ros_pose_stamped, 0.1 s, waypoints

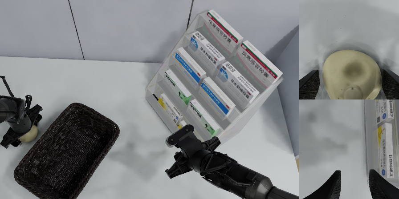R 243 -135 149, 47 18 -86, 55 -82 13, 34. L 350 382 15, 8 15 -98, 87 -50 0, 75. Camera -20 -7 897, 50 -3 -86, 1 -100 4
right_pose: {position: {x: 0.2434, y: -0.1350, z: 0.1490}, orientation: {x: -0.918, y: -0.297, z: -0.262, w: 0.013}}
right_gripper: {position: 0.0343}
left_pose: {position: {x: 0.3504, y: 0.3820, z: 0.0146}, orientation: {x: -0.863, y: -0.497, z: -0.074, w: 0.045}}
left_gripper: {position: 0.0745}

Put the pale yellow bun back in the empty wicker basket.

right_pose: {position: {x: 0.2432, y: -0.1352, z: 0.1490}, orientation: {x: -0.917, y: -0.298, z: -0.266, w: 0.017}}
right_gripper: {position: 0.0348}
left_pose: {position: {x: 0.3508, y: 0.3820, z: 0.0147}, orientation: {x: -0.862, y: -0.500, z: -0.076, w: 0.044}}
left_gripper: {position: 0.0690}
